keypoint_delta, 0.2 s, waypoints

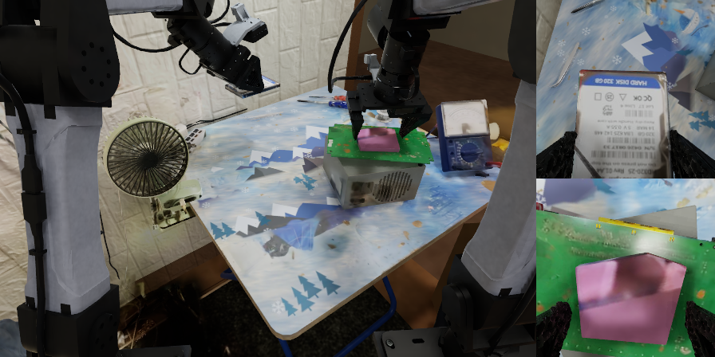R 198 336 526, 0 98 20, 100 0 -1, 87. L -51 277 640, 49 77 41, 65 -1 -76, 67. Camera 461, -2 64 76, 100 4 0

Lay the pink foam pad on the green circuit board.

R518442453484491513493499525 L561481468491498523500492502
